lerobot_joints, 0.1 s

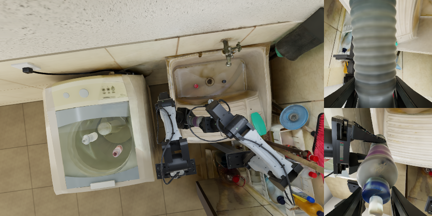R joints 37 89 81 -71 -17 43, 219 37 359, -3 35 -94, -8 -93 -35, 39. L joints 2 110 65 -74 47 -58, 240 76 250, -31 -74 -60, 94 -34 -7, 49. Camera 287 228 1379, 4 -1 -100, -14 -99 0
{"right_j1.pos": 37.1, "right_j2.pos": 88.6, "right_j3.pos": 80.9, "right_j4.pos": -70.9, "right_j5.pos": -17.3, "right_j6.pos": 42.6, "right_grip.pos": 40, "left_j1.pos": 2.2, "left_j2.pos": 110.2, "left_j3.pos": 65.4, "left_j4.pos": -74.3, "left_j5.pos": 46.6, "left_j6.pos": -57.5, "left_grip.pos": 49}

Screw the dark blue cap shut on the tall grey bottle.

{"right_j1.pos": 37.3, "right_j2.pos": 88.7, "right_j3.pos": 80.5, "right_j4.pos": -70.8, "right_j5.pos": -17.4, "right_j6.pos": 43.1, "right_grip.pos": 45, "left_j1.pos": 2.0, "left_j2.pos": 110.1, "left_j3.pos": 65.2, "left_j4.pos": -73.2, "left_j5.pos": 44.0, "left_j6.pos": -55.1, "left_grip.pos": 5}
